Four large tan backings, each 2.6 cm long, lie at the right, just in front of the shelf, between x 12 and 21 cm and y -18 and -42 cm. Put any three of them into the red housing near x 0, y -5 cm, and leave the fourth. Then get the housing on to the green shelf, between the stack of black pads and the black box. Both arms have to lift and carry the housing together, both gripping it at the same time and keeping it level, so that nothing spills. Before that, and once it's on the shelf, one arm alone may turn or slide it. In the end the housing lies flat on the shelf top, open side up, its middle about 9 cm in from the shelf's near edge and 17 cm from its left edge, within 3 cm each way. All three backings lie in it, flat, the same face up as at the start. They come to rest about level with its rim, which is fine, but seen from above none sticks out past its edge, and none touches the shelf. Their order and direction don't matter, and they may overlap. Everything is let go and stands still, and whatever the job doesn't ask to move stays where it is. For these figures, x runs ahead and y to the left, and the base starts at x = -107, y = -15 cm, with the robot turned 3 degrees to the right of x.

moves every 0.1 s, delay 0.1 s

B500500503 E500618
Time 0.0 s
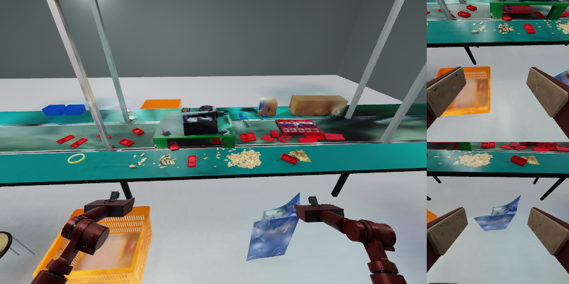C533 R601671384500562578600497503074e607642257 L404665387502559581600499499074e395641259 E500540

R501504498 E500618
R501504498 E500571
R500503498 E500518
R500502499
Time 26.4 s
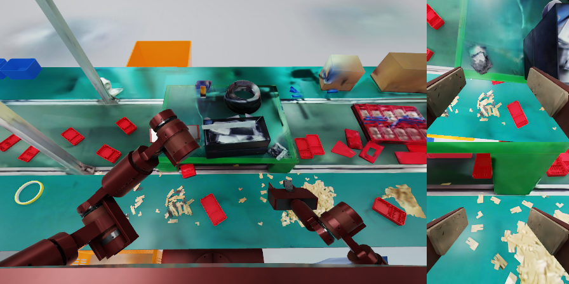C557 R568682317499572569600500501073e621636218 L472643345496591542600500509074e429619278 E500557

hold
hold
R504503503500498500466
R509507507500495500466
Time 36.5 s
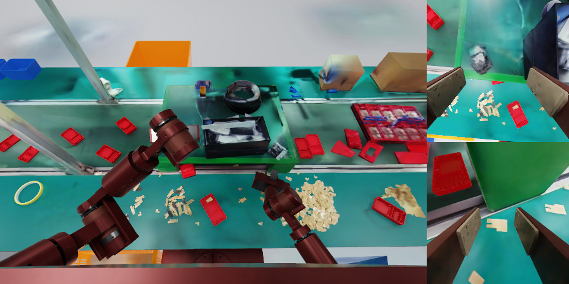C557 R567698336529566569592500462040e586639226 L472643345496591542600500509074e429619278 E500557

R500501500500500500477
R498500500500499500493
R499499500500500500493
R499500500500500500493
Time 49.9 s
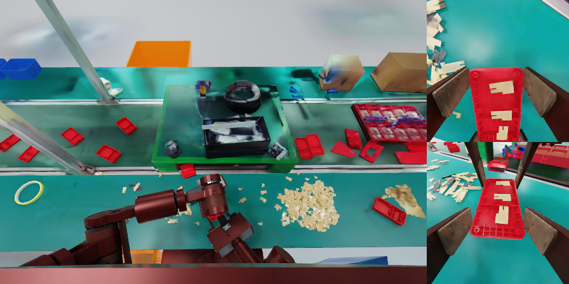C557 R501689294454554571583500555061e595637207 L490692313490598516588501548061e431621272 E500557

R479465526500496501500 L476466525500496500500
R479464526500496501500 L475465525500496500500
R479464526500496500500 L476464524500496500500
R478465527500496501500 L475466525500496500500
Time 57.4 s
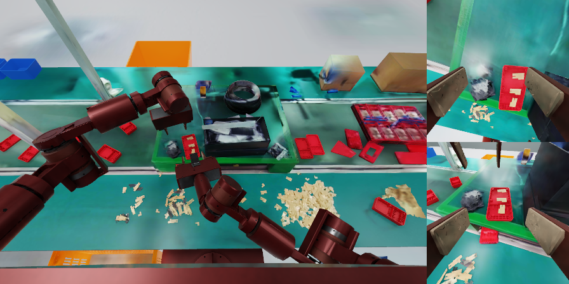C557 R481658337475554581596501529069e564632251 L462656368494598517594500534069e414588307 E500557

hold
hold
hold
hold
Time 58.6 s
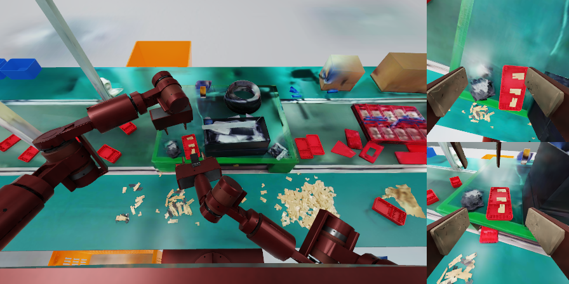C557 R481658337475554581596501529069e564632251 L462656368494598517594500534069e414588307 E500557

done
